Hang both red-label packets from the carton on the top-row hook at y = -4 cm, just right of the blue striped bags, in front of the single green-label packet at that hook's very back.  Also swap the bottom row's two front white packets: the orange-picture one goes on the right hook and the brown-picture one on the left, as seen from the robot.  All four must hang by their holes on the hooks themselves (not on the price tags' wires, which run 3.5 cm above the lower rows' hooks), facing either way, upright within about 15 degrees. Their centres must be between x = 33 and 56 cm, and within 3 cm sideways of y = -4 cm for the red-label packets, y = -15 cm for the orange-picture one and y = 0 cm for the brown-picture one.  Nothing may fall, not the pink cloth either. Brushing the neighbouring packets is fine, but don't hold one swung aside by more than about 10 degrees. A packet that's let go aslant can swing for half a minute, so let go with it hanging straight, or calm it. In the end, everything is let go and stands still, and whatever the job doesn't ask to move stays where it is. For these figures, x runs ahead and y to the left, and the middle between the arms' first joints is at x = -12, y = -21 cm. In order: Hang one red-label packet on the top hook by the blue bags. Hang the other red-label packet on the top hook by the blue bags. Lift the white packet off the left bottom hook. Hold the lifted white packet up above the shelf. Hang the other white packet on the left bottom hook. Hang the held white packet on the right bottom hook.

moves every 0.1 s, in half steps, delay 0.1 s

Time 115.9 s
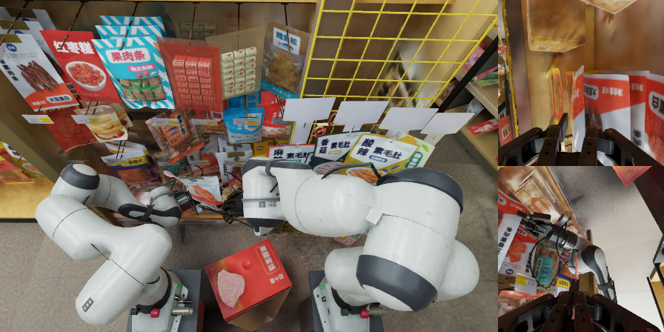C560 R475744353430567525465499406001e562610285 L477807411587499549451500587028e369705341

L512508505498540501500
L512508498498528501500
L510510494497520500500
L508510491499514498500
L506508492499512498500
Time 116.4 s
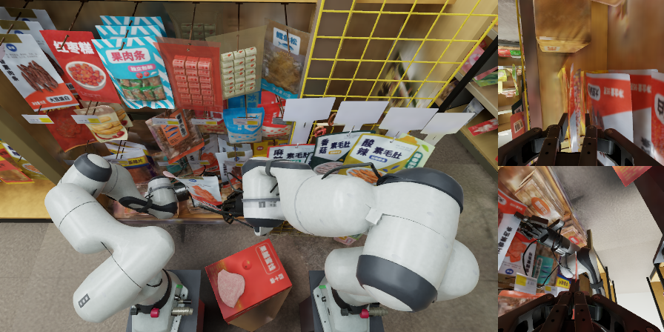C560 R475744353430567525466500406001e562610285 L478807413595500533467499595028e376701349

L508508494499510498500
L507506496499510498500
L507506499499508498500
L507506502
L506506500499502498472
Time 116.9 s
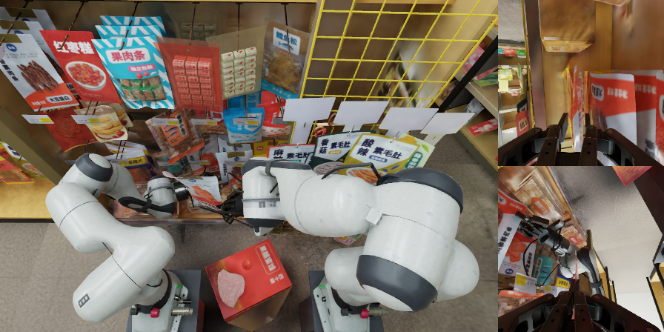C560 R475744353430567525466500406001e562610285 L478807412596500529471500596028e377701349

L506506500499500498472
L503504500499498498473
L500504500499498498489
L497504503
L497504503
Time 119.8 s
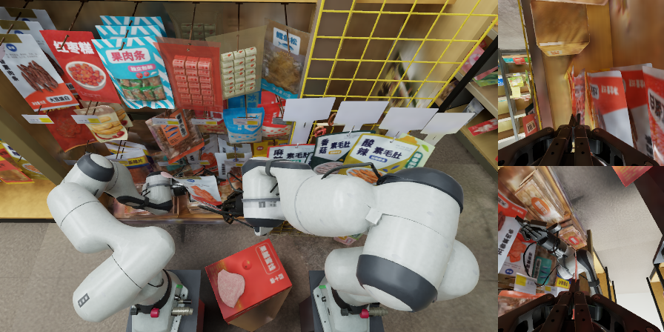C560 R475744353430567525466500406001e562610285 L476807414598501521479489597002e378702349

L516480466516514500498
L515476462513514500498e500478503
L515472456513512500498e496474501
L516470450512512498498
L516468442510510499498
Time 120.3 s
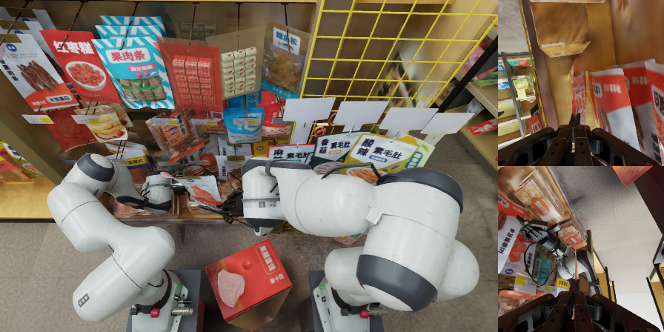C560 R475744353430567525466500406001e562610285 L476807413598501519482486597002e378702349

L514466442509508498498
L512466446509508498498
L509466448510508499498
L509468448511508501498
L510468447510508502498
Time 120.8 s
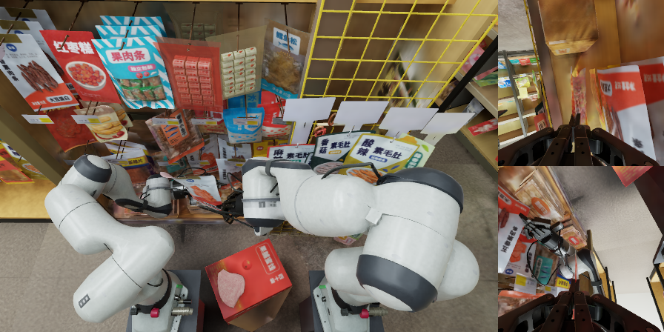C560 R475744353430567525466500406001e562610285 L477806408598500518482486597002e376702348

L510470447510510502498e484464493
L510468450510510502498e486464493
L510470450511510501498
L512470448511510501498
L511472451511510501498
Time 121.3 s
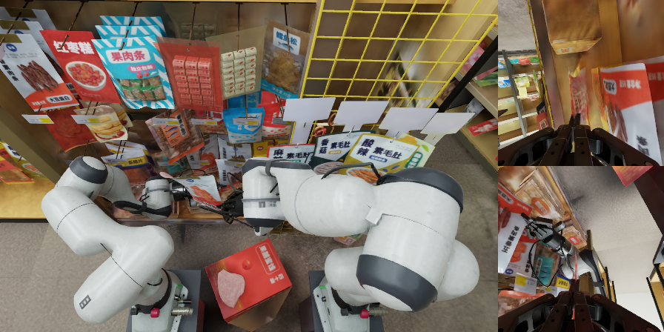C560 R475744353430567525466500406001e562610285 L477806405598500519481486597002e374702346

L511474454511510501498
L511474457513510503498
L511474460513512503498
L511474460513512503498
L511474460511512504497
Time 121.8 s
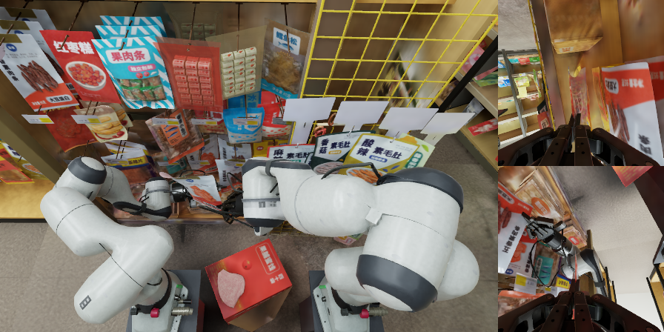C560 R475744353430567525466500406001e562610285 L477806405598500519481486597003e373701346

L512476461510510502497
L509480467506508500497
L505486481
L499492498
L496496511
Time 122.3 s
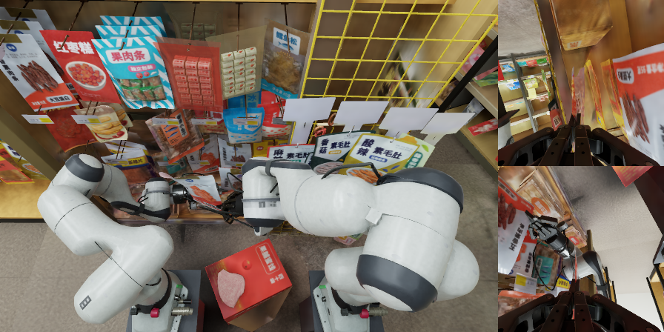C560 R475744353430567525466500406001e562610285 L479803398599500514487480597003e373698346

L499500514
L500500513
L500500513
L500500513
L500502513
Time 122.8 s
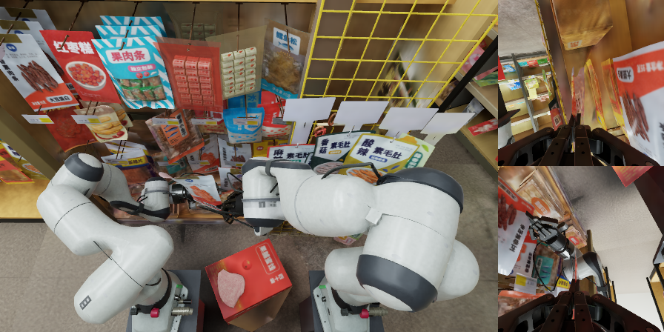C560 R475744353430567525466500406001e562610285 L479802398599500513487480597003e373697346

L502502512
L502504509
L504506505
L504506502
L503504500
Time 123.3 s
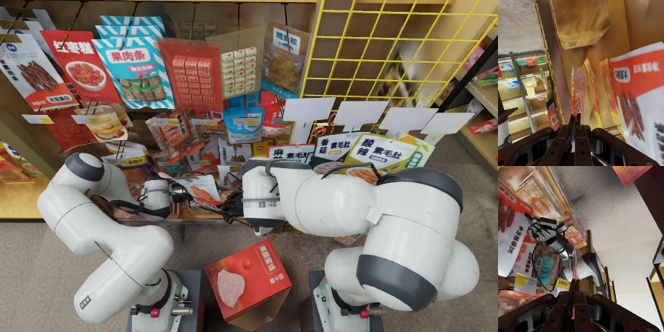C560 R475744353430567525466500406001e562610285 L478802399599500514486481597003e373697346

L503504500
hold
hold
hold
hold
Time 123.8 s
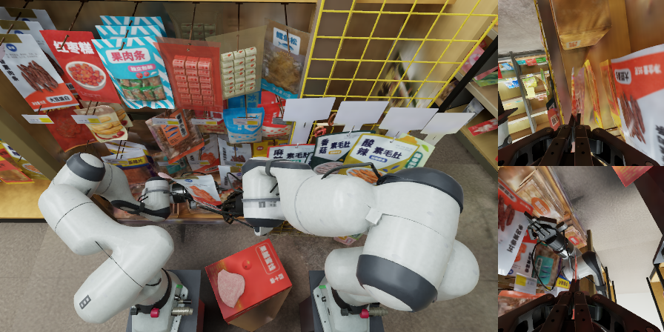C560 R475744353430567525466500406001e562610285 L479803399599500514486482597003e374697347

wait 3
L486498493498500501497
L474498485494500500497
L449500470489500499497
L426500458483500499497
L423498455483502499497e457482458
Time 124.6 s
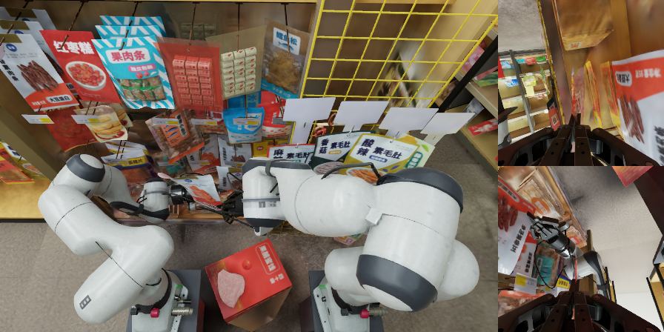C560 R475744353430567525466500406001e562610285 L476804398599499515485485598003e372698345

L413494453482504500497e450478450
L411488450479506500497
L414486447479506500497
L410486445476506499497
L412486448477508501497e458472449
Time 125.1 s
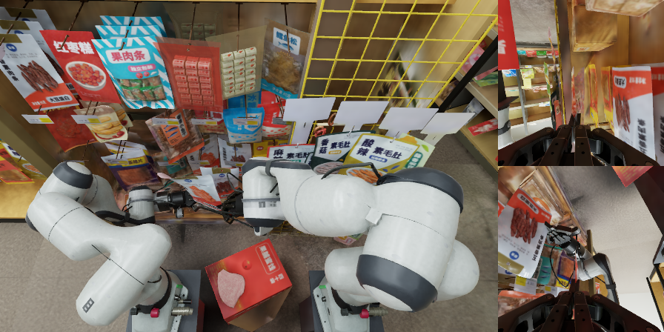C560 R475744353430567525466500406001e562610285 L461806392598498518482498598003e366698338

L417484455478510502497e459474448
L440484466486508502497
L449484480488506502497
L458486488490506501497
L462488492490508503497e482492473
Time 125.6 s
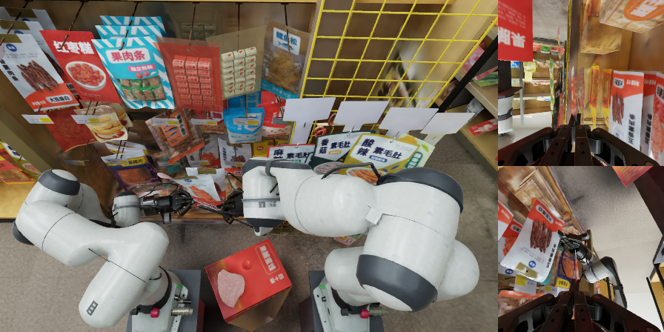C560 R475744353430567525466500406001e562610285 L448805388598498518482508598003e360697331

L467490491493510504497e482494473
L471490496495508504497
L476492502497504503497
L481494505
L485494507498506501497
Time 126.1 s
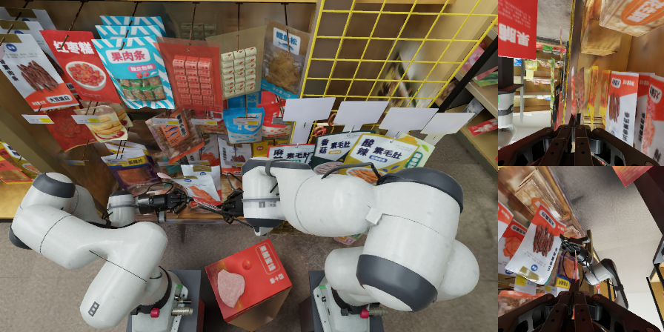C560 R475744353430567525466500406001e562610285 L443804389599499517483512598003e358697328

L490494503498506501497e489510481
L491496505498506501497e490512479
L491498505
L493502504
L494504500
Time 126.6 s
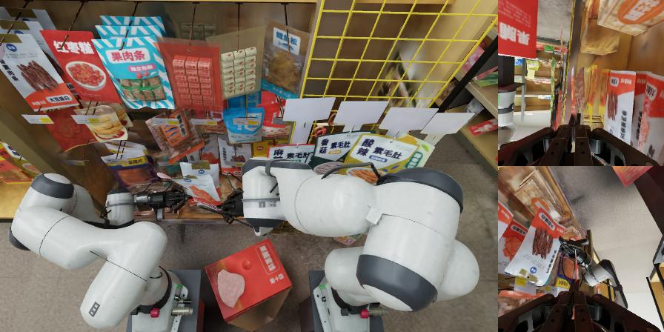C560 R475744353430567525466500406001e562610285 L442803390599499516485512598003e358697327

L497504497
L497502497
hold
hold
hold
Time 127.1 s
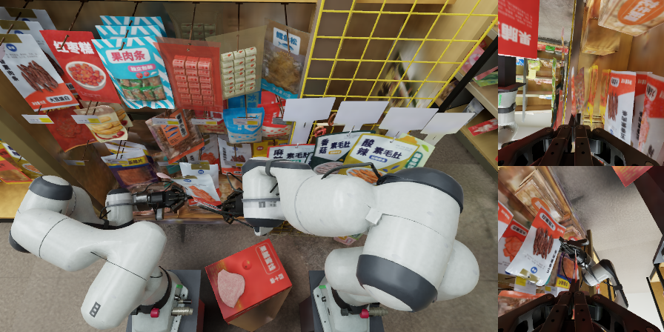C560 R475744353430567525466500406001e562610285 L441803390599499515486513598003e357698326

hold
L503504500
L503502500
hold
hold
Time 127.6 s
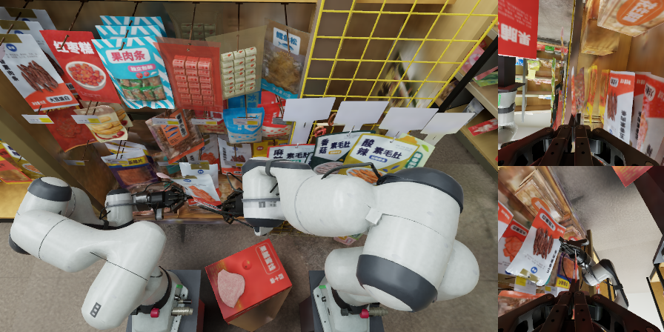C560 R475744353430567525466500406001e562610285 L441804391599499515485513598003e357699325

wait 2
L502498499
L500496500
L497494505
L495490509
L494490508
L491490508
L492494506
L492494506e498498494
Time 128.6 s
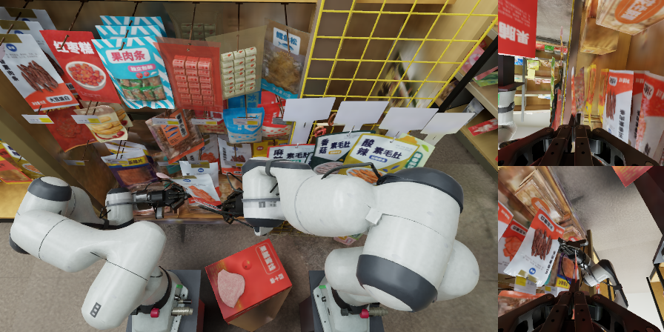C560 R475744353430567525466500406001e562610285 L441803392599499515485513598003e357698326

L492496509e499500496
L493496514
L491496518
L493498519
L495500519
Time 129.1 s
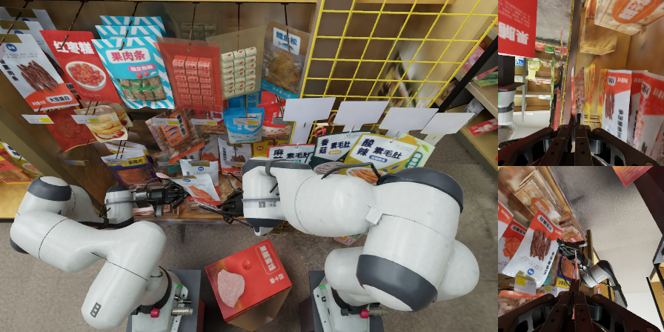C560 R475744353430567525466500406001e562610285 L441802393599500514486513598003e357698326

L497502521
L500508521
L500512521
L501514523
L502516522
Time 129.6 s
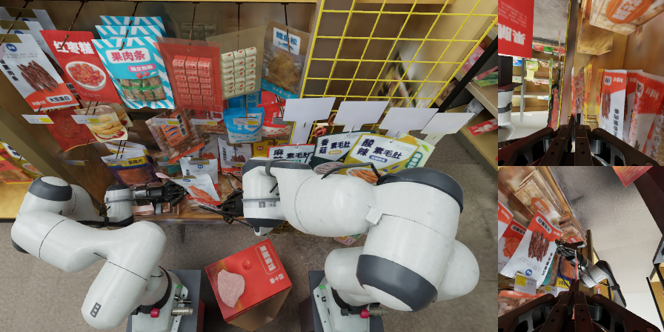C560 R475744353430567525466500406001e562610285 L440803396599501515485513598003e357699326

L502514522502500499497
L502512524504498499497
L501508520
L500506521507496499497
L501508523508496501497
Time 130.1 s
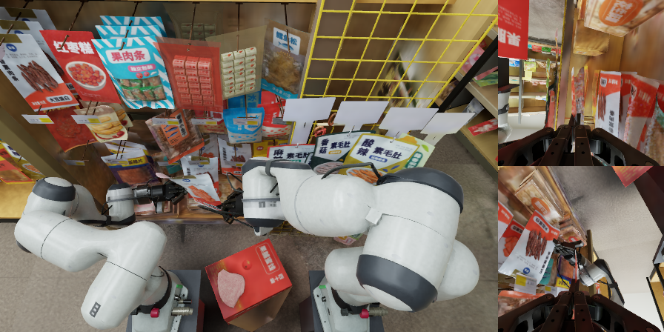C560 R475744353430567525466500406001e562610285 L440804399599500516484512598003e358702327

L501508523511494501497
L502506524511494501497
L502506524513492500497e508508509
L501504523513492500497
L500504521510492499497
